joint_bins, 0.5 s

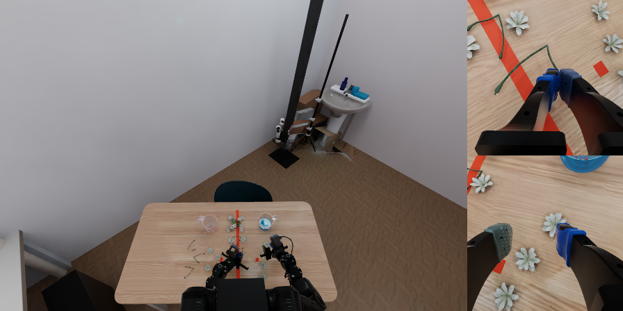R joints 10 42 -28 75 47 10 -11, 318 -168 73, 63 36 -69, 33 -93 -18, 43. L joints -5 -10 32 73 -20 -9 14, 280 -17 55, 60 -54 -59, -53 -82 21, 3. Camera -94 13 1249, 69 0 -72, -1 -100 -2

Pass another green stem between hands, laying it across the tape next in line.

155 113 109 97 98 122 121 122 114 135 148 83 151 147 87 0
